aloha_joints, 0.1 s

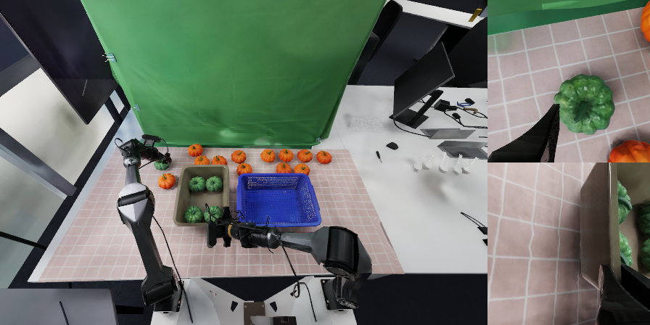R joints 68 108 -69 -45 19 5, 223 139 87, 43 52 -74, 85 5 53, 12. L joints 22 139 -131 -20 64 40, 562 455 90, 48 -12 -87, -22 -97 1, 97. Camera -68 57 852, 62 -3 -78, -1 -100 3
[0.388, 2.421, -2.286, -0.357, 1.109, 0.702, 0.97, 1.188, 1.877, -1.202, -0.790, 0.329, 0.094, 0.12]

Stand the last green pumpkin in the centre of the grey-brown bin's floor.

[0.392, 2.435, -2.313, -0.343, 1.123, 0.692, 0.98, 1.188, 1.877, -1.202, -0.790, 0.329, 0.094, 0.06]
